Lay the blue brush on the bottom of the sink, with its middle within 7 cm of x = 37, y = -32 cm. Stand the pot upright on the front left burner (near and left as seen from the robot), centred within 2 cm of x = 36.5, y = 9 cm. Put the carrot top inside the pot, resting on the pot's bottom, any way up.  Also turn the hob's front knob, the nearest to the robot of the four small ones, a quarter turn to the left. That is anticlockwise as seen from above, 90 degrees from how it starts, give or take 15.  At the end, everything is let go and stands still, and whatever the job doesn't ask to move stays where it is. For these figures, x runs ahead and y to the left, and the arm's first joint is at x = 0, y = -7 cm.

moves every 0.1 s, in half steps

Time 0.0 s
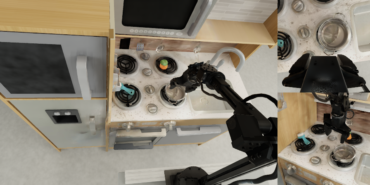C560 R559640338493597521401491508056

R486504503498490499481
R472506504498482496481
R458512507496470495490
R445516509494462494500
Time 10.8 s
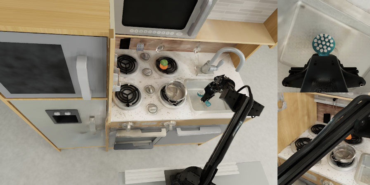C560 R611686352499600499415499448019

R500524500
R501524503
R500524500
R502520501
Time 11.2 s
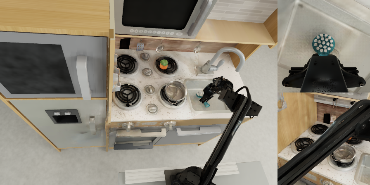C560 R611689352499600499415499448019

R500514500500504500515
R501508503502504501515
R501506503503502499512
R499508502
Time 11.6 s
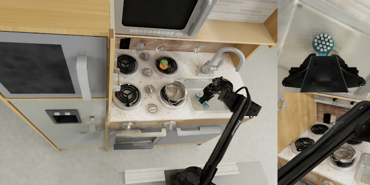C560 R611689353499600500414499448033

R502508501
R498508499
R498506499
hold
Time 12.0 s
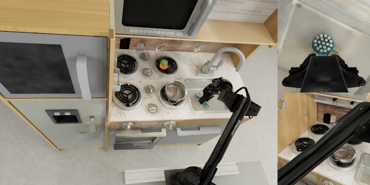C560 R611690353499600500414499449033

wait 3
R494476499500506500500
R489452498500510500500
R487420502501512498500
R480398506501516498500
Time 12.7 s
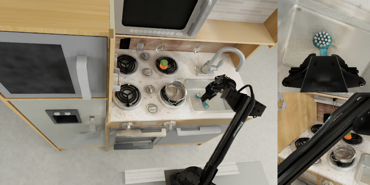C560 R610682352500600501409500459033

R472392504501516498500
R465394504503516499500
R443408501500516500500
R426420499501516498500
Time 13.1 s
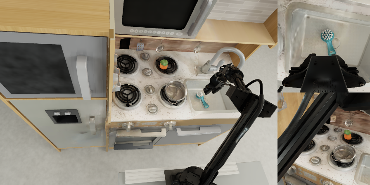C560 R604665352500600501403500475033

R416446500501512498500
R413466501503508499500
R425480501500504500500
R434486500500502500500
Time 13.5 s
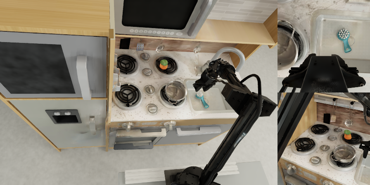C560 R590660351499600500401499484033

R445488502503504499500
R453490500
R461492499500500500500
R465494500
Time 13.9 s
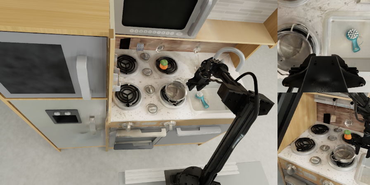C560 R583659350499600500401499488033

R475494499502498501500
R479492499503500499500
R481492500
R477494500500500500500
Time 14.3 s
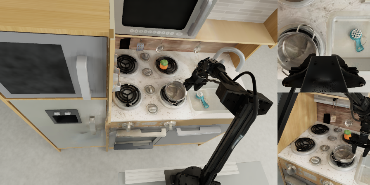C560 R580659350499600500401499490033

R477494500
R477494500500500500500
R483494497
R489494498
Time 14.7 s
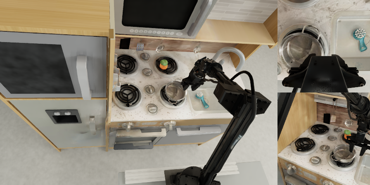C560 R578659350499600500400499491033

R493494500
R495494501
R494494499
R496494500
R496496500
R496498500
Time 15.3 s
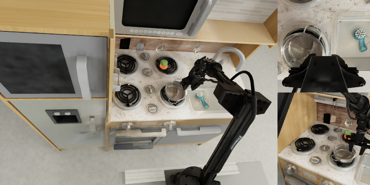C560 R577659350499600500400499491033

hold
hold
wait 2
R501522498
R502546497
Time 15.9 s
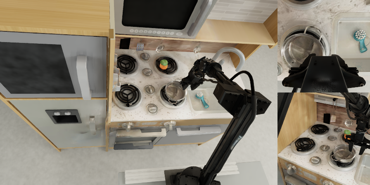C560 R577660351500600502400500490033

R503552495
R502558489
R501538494
R501520494497500501467
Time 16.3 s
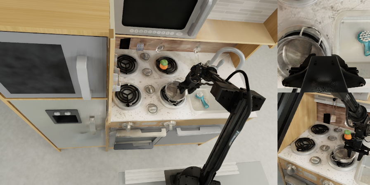C560 R577667350500600501400500490033

R502510497500500500467
R502508497500500500482
R502508497497500501492
R502506497497500501492
R501506498500500500492
R502486501
R502462504
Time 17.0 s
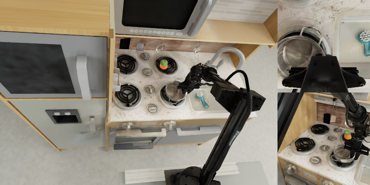C560 R577667349499600501400500490009

R503452507
R502450508
R502462508
R503474511
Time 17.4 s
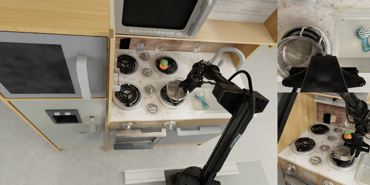C560 R576663349499600499400499490009

R500484507
R501484505
R501484505
R500484507
R501490505
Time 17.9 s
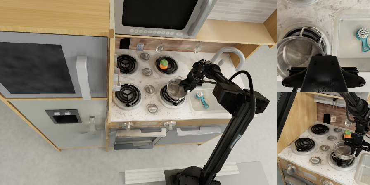C560 R577661349499600500400499490009

R501494503
hold
hold
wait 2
R473502498
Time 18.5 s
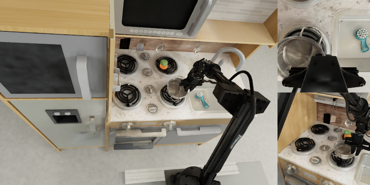C560 R576661350499600500400499491009

R445502497
R424504494
R414504492
R420506493
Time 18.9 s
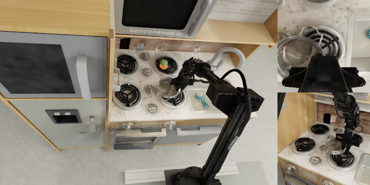C560 R565660349499600500400499492009

R420506493
R417506494
R421506491
R419508490
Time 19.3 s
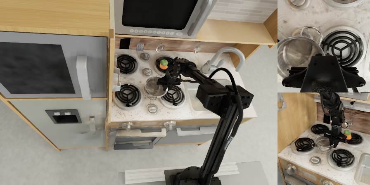C560 R551661348499600500400499492009

R416508491
R422508490
R419510490
R422512490
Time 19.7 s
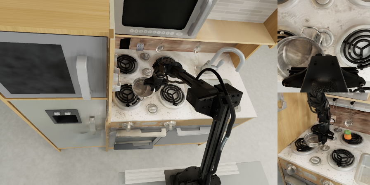C560 R537661347499600501400499492009

R428512491
R451512491
R461516490
R465518493
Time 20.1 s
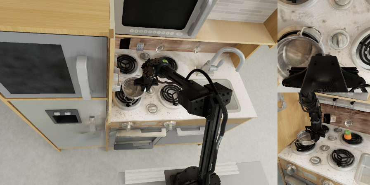C560 R529662346499600501400499491009

R466520494
R471518494
R480514495
R490518496
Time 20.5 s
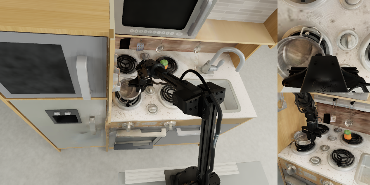C560 R524663345499600501401499490009

R495522497
R497524498
R497524498
R497524498
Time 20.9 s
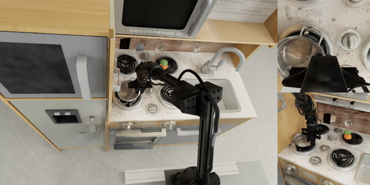C560 R524666345500600500401500490009

R497520498500500500523
R497514498500500500523
R497510501500500500517
R497510498
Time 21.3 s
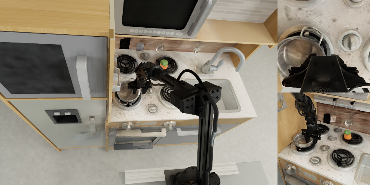C560 R524667345499600500401499490030

R498510496
R498510496
R498508499
R501506498
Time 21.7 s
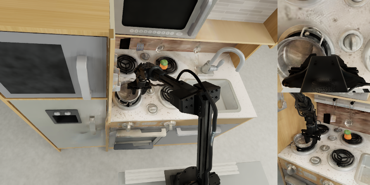C560 R524667345499600500401499490031

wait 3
R500474500
R503446499
R513428513504502500525
R526416527511504502525
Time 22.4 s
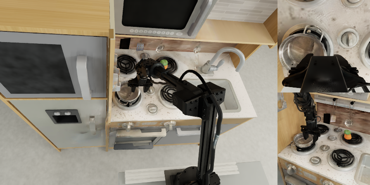C560 R524660345499600500401499490048

R542444547516508500514
R555474559521510501500
R559492557517508499500
R562496556517508499500
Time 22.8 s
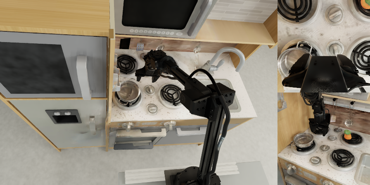C560 R531654355499599512400499495055

R564500560519508500500
R561504554517508499500
R563504555517510499500
R563504557518508497500
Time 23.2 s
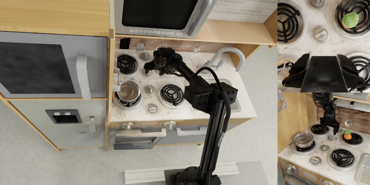C560 R540655366499597525400499501055

R559502553515508498500
R556504546513508498500
R549504539511506497500
R543502533511504497500
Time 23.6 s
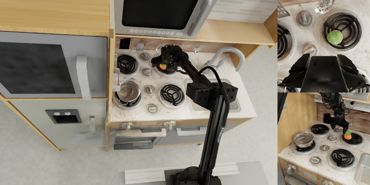C560 R547655375500594534400498505055

R537504525508502498500
R531500522507502497500
R523500512
R520502510504500498500
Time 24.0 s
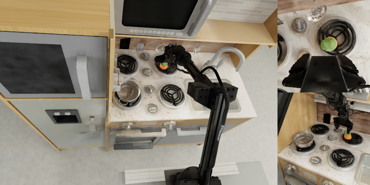C560 R551656378501592538400498507055

R519498514
R522500514504502498500
R522500514
R520500513504502498500
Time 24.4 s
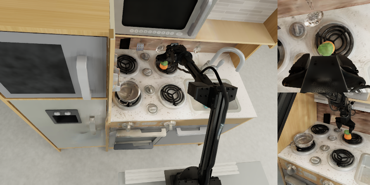C560 R553656380501591541400498507055

R520500510
R516500505
R512498503
R508498502
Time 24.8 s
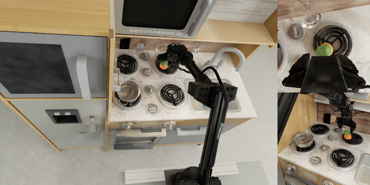C560 R554656381502591541400498508055

R510498504
R508498502
R506498501
R506498501
hold
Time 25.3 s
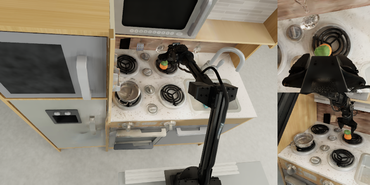C560 R555656381502591542400499508055

hold
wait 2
R499516506
R500532512
R498544515
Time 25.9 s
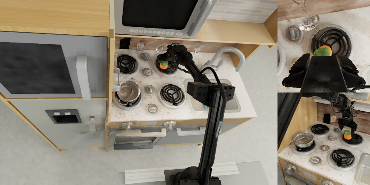C560 R555659383502591542400499508055

R500550516
R500544516
R500538512
R500524504500502500460
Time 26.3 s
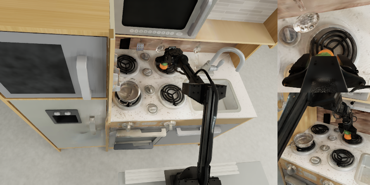C560 R555666386503591542400500507049

R499510502500500500460
R499502502501500503460
R499504497499502502466
R498504496499502502467
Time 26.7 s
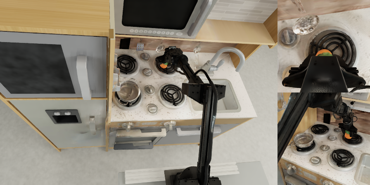C560 R555666387503590543400500507034

R497504498498502503467
hold
R494484491
R492470483
R485452479
R481434481
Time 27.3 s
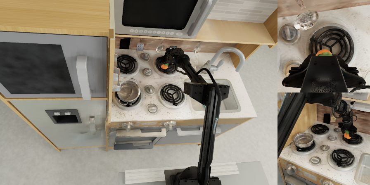C560 R555662384503591542400500507034

R484438488
R486450489
R486472492
R489486495
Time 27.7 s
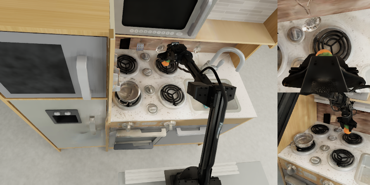C560 R554656383503590543400500507034

R492492498
R490492496
R492492498
R492492498
R494494499
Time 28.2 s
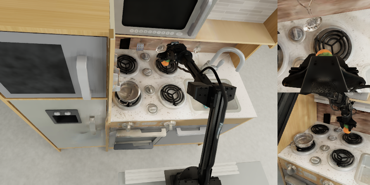C560 R553655383503590543400500507033

R496496500
hold
hold
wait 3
R479500480500498500490
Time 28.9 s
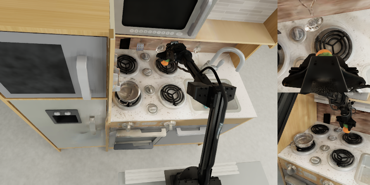C560 R553655381503591542400499508033

R461502460500496500490
R445498452503492499490
R438494453505488499490
R440492456504488498490
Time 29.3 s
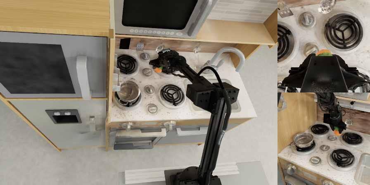C560 R544656371502591541400499505033

R440492456503488499490
R438494455504488500490
R441496455503490499490
R439498454503488499490
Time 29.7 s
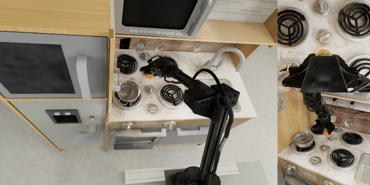C560 R534656362500591541400499501033

R436496451503488499490
R439496454503488499490
R437498454504486500490
R436498451504488500490
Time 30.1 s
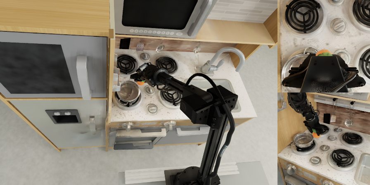C560 R524656353499591541400500498033

R440498452502488501490
R443504456502486501490
R452510464503488499490
R463510475502490501490
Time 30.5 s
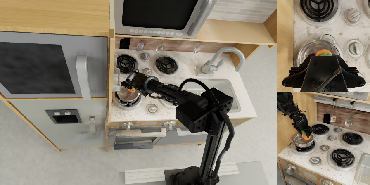C560 R515657345497591542400500493033

R478520486502492501490
R488526493
R496530495
R499528495
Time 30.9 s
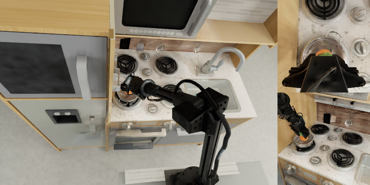C560 R513660344495590543400499491033

R498526496
R498524499
R498524499
R498524499
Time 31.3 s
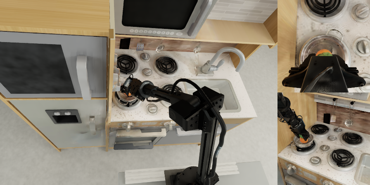C560 R513663344495590543400499491033

R501524498
R498518499
R498512499498498499514
R498510499498498499512
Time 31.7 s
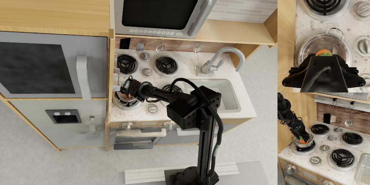C560 R513665344495590543400499491039

R498508499500498500510
R498508499
R498508499
R498504499
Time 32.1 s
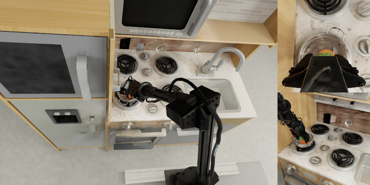C560 R513665344495590543400499491045

hold
hold
hold
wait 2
R502474501
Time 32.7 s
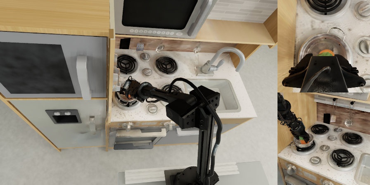C560 R512665344495590543401499490045

R502444504
R506428501501510503486
R512420503501518505486
R521446496498526508492
